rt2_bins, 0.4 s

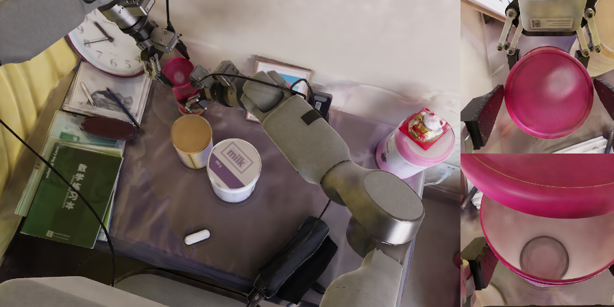R 565 166 128, 17 69 -71, 97 -24 0, 79. L 568 179 214, -7 -48 -87, -99 15 0, 81. Camera 159 -82 1090, 27 9 -96, 30 -95 0

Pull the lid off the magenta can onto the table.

0 129 127 128 128 128 128 159 127 127 128 128 128 128 153
